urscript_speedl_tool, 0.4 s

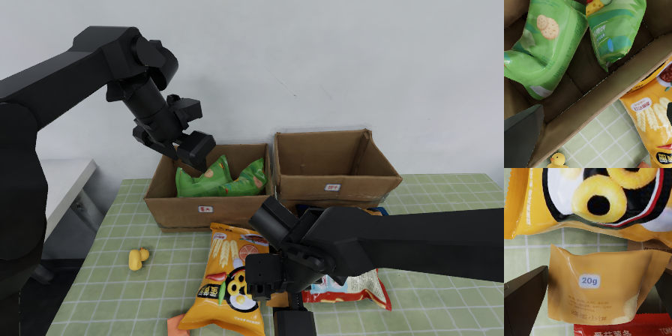R 43 492 176, -23 97 11, -1 -11 99, 74. L -143 332 375, 23 97 12, 80 -12 -59, 86. Camera 570, -1 68 73, 100 2 0

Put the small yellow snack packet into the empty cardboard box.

speedl(in_tool([0.004, 0.007, -0.058, -0.04, 0.01, 0.11]), a=5) # right
rq_move(42) # right
speedl(in_tool([0.000, 0.000, 0.000, 0.00, 0.00, 0.00]), a=5) # left
rq_move(1) # left
